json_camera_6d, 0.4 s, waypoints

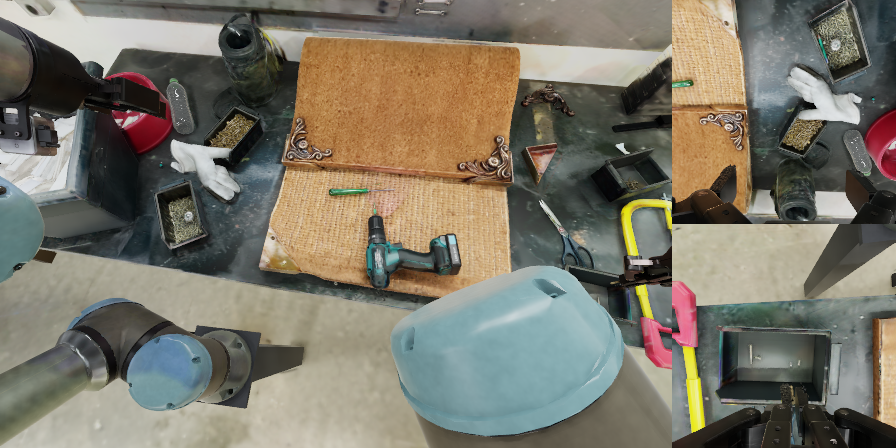R 568 108 572, 5 38 92, -97 -19 14, 6. L -309 -177 457, 10 -11 99, -99 -9 9, 87. Camera 767, -5 -38 -92
{"right": {"position": [0.568, 0.108, 0.572], "rotation": [-0.229, 0.904, -0.362, -0.972, -0.192, 0.135], "gripper": 0.006}, "left": {"position": [-0.309, -0.177, 0.457], "rotation": [-0.082, 0.990, 0.115, -0.992, -0.092, 0.088], "gripper": 0.087}}

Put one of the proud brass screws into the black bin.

{"right": {"position": [0.573, 0.128, 0.609], "rotation": [-0.248, 0.897, -0.366, -0.968, -0.211, 0.139], "gripper": 0.000}, "left": {"position": [-0.309, -0.177, 0.457], "rotation": [-0.082, 0.990, 0.115, -0.992, -0.092, 0.088], "gripper": 0.087}}
